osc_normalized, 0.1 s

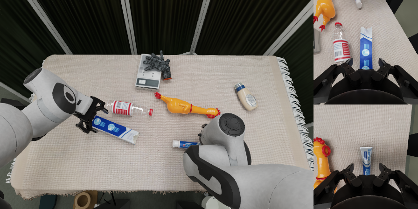R 378 -208 61, 0 0 -100, -100 8 0, 85. L 457 239 91, -14 -39 -91, -94 34 0, 85. Camera 239 -12 849, 38 1 -93, 4 -100 0

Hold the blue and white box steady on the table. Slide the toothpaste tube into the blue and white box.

[0.000, 0.000, 0.000, 0.000, 0.000, 0.000, -1.00, 0.000, 0.000, 0.000, 0.000, 0.000, 0.000, -1.00]
